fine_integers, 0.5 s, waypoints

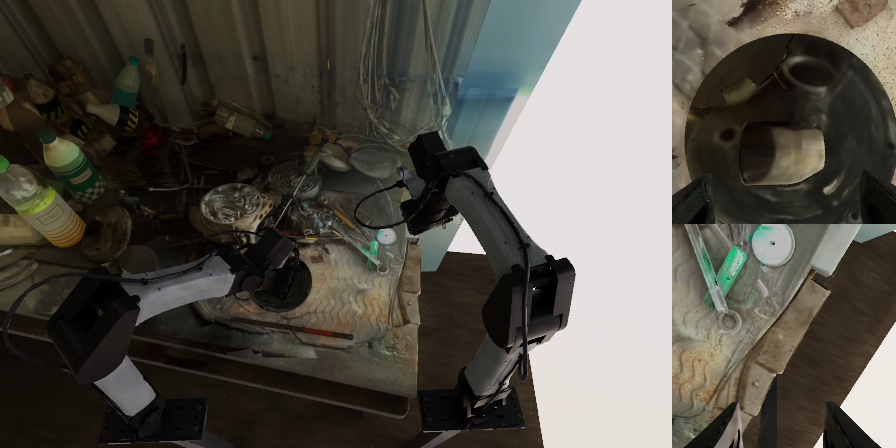R 339 -243 210, 19 4 -98, 34 -94 3, 41. L 295 87 74, 43 -11 -89, -42 -90 -9, 72. Camera -149 -49 940, 56 -1 -83, -3 -100 -1
33884,-24301,20983,-30702,-5478,-3047,4149,29517,8712,7407,29656,-6917,7213,7226

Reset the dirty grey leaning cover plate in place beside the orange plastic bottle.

40454,-12469,8665,-29868,-10247,680,3987,26400,20536,17645,29364,-6034,6364,7270
